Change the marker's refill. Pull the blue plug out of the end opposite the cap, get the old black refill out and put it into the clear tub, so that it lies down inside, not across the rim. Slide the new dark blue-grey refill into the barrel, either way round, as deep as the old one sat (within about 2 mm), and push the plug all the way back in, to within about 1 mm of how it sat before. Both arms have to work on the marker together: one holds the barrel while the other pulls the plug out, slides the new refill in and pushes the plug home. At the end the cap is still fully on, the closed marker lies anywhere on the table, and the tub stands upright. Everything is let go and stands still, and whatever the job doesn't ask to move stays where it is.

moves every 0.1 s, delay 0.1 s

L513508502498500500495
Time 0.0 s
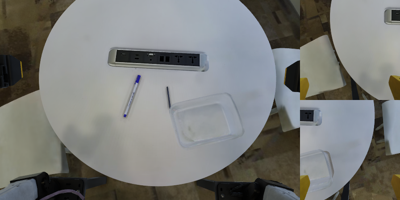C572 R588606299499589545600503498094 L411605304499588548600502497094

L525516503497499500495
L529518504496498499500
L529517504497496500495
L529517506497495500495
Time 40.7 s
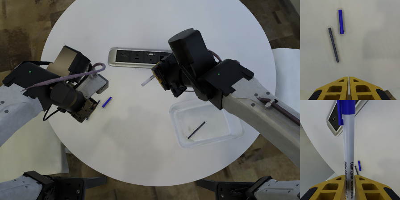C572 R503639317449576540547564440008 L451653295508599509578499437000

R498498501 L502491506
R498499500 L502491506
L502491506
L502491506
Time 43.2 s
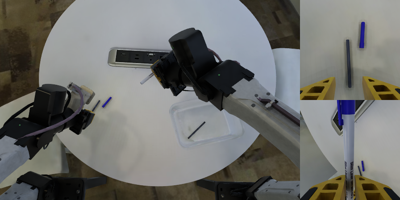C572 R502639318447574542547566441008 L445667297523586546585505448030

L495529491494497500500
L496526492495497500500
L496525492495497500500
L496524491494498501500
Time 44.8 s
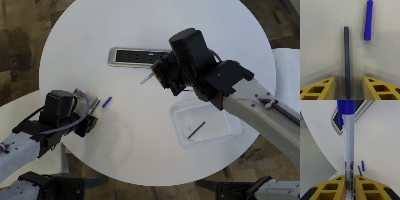C572 R502639318447574542547566441008 L445679296522588543586503450030

hold
L499502499
L499501499
L499502499
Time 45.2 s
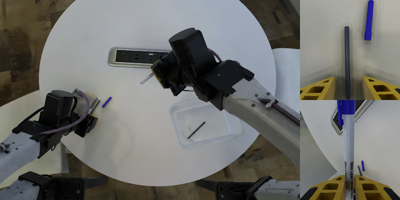C572 R502639318447574542547566441008 L445679296522588543587502451030

L499501499
L499501499
L499501499
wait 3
R489509503498499506493 L499501499500500500470
R478517506497498512493 L499501499500500500470
R472528504494496515493 L502487498497501502491
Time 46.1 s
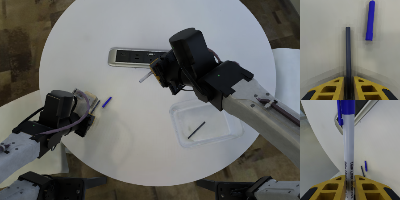C572 R500637319444570544543570444008 L444679296522588543587503451007

R471540501490495514493 L505472498494503503500
R478539497489496510493 L506467504496502503500
R478535497490495510493 L515457513500503502500
R475532499492495512493 L521448517500504503497
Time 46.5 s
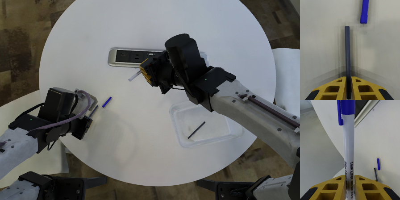C572 R492644322432560541532576444008 L443676291516594530586501449004

R478531499492496510493 L520452518501503501497
R479538497489495509493 L521453518500502502497
R476536499490495512493 L521454513497503503497
R478533497491495510493 L520458515499502502497
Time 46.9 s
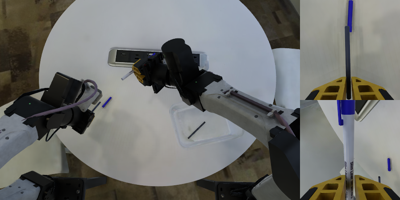C572 R485648325422549539522580444008 L448664292512597521584502445004

R487530492490496504493 L521455516500502501497
R493522491492497501493 L521453511497503503497
R495514494495497500493 L521458512499503502497
R496515495496498499493 L521461514500502501497
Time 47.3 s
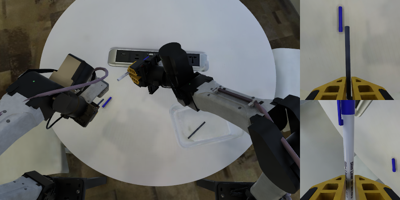C572 R482653325418545535517578440008 L453653293506599512581502442004

R496515495496498499493 L518464510499502501497
R497516495497498498493 L518466510499502501497
R497513496497498499493 L516470510501502500497
R498508497 L516477512
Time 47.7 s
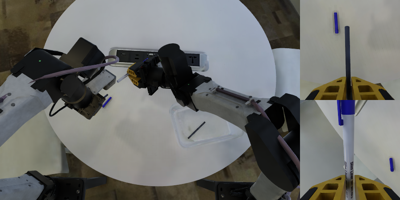C572 R481655324418546534518577439008 L457645294502600505580502440004

R499504499 L515483513503500498497
L514486513502500498497
L512489512502500498497
L511491512503500498497
